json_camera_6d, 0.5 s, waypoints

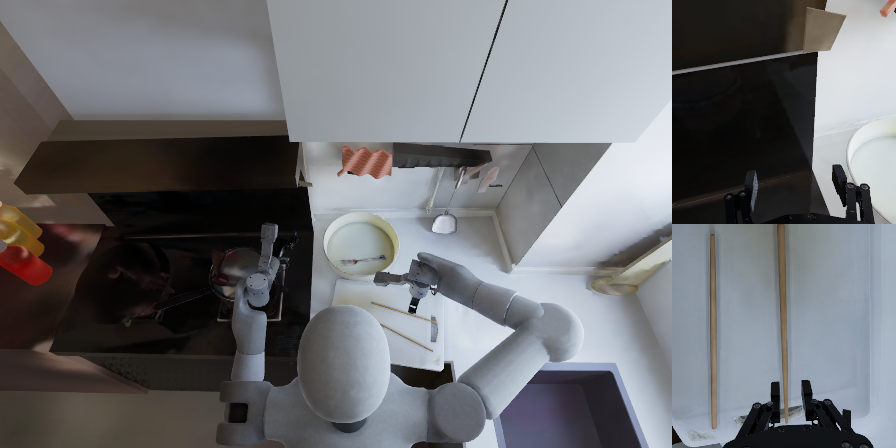R 260 282 1289, 2 56 83, 32 -79 53, 20. L -178 31 1269, 17 -63 76, 99 13 -11, 71. Camera 1307, -2 -56 -82
{"right": {"position": [0.260, 0.282, 1.289], "rotation": [-0.949, -0.248, 0.196, 0.315, -0.789, 0.527], "gripper": 0.020}, "left": {"position": [-0.178, 0.031, 1.269], "rotation": [0.035, -0.769, -0.638, 0.985, 0.133, -0.107], "gripper": 0.071}}

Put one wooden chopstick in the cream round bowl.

{"right": {"position": [0.238, 0.296, 1.314], "rotation": [-0.947, -0.258, 0.193, 0.322, -0.786, 0.528], "gripper": 0.021}, "left": {"position": [-0.178, 0.031, 1.269], "rotation": [0.035, -0.769, -0.638, 0.985, 0.133, -0.107], "gripper": 0.071}}
